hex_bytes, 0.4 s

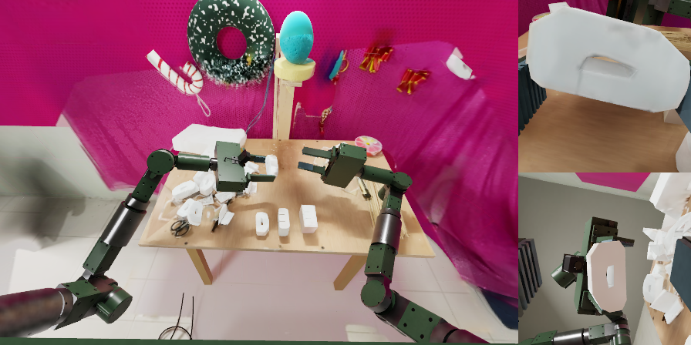R 136 452 498, -97 -9 23, -4 98 20, 66. L 24 464 468, 95 28 17, 17 4 -99, 69. Base. Head 0 46. Camera 608, 0 72 70, 100 0 0

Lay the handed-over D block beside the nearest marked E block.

8128047D77F98078033D98D17D2A3A864B9478B3F6800800804800800
